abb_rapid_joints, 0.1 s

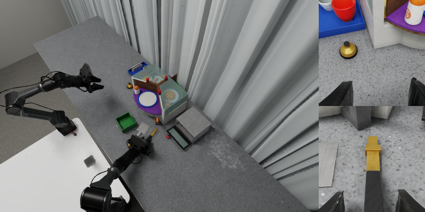R joints 37 82 -24 42 -33 -24, 323 -142 23, 85 26 -46, 29 -96 0, 41. L joints -14 59 -58 -2 41 0, 294 243 208, 78 -20 -59, -25 -97 -1, 49. Camera 111 -516 1065, 34 41 -84, 77 -64 0
T_ROB_R: MoveAbsJ [37.5,81.8,-23.9,42.4,-32.7,-23.9], vmax, fine, tool0;
T_ROB_R: g_MoveTo 40.6;
T_ROB_L: MoveAbsJ [-14.0,59.3,-57.8,-1.8,40.8,-0.5], vmax, fine, tool0;
T_ROB_L: g_MoveTo 48.6;

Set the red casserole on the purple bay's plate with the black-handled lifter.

T_ROB_R: MoveAbsJ [36.9,83.7,-24.0,40.0,-35.7,-21.0], vmax, fine, tool0;
T_ROB_R: g_MoveTo 40.4;
T_ROB_L: g_MoveTo 50.2;
